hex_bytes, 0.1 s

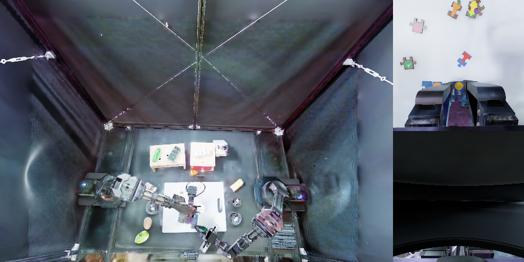R 43 1232 16, -77 34 54, -57 1 -82, 0. L 5 1226 113, 1 99 15, 100 0 -9, 11. Camera 1252, 3 90 44, 100 -4 0

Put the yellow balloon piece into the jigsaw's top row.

800800800800800800FFF7FF8037FB800800800E4E
